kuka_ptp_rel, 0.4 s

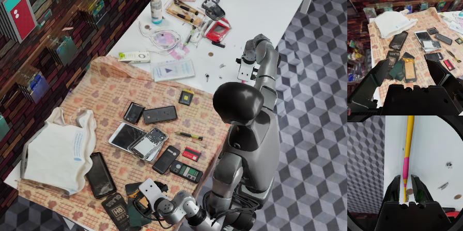R joints -46 -83 92 57 8 -57 31, 145 -404 13, 1 9 -100, 99 15 2, 22. L joints -5 48 54 -42 1 86 -83, 221 282 176, 75 -31 -58, -34 -94 6, 82. Camera -142 765 1684, 24 -45 -86, -88 -47 0

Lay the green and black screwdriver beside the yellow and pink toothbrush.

R: PTP_REL {A1 -0.29, A2 -0.44, A3 0.45, A4 -1.19, A5 -0.05, A6 0.78, A7 -0.34}
R: GRIP(24.2)
